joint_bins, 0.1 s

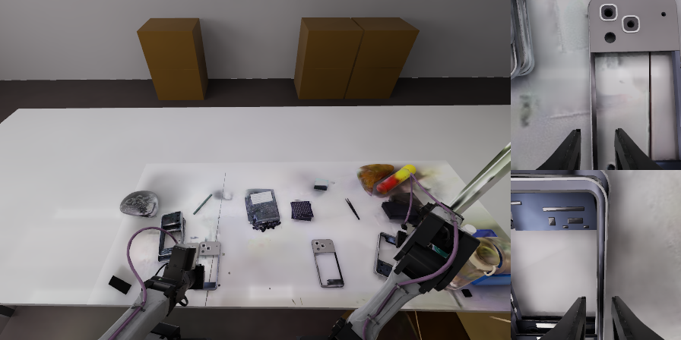R joints -48 122 89 -58 0 -22, 261 -521 34, -2 2 -100, -44 -90 -1, 17. L joints -13 54 16 -22 -5 -11, 215 196 39, 51 -2 -86, -1 -100 2, 23. Camera -88 -1 843, 69 -1 -72, -2 -100 0

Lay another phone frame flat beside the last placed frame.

128 128 128 128 128 128 15 128 128 128 128 128 128 67
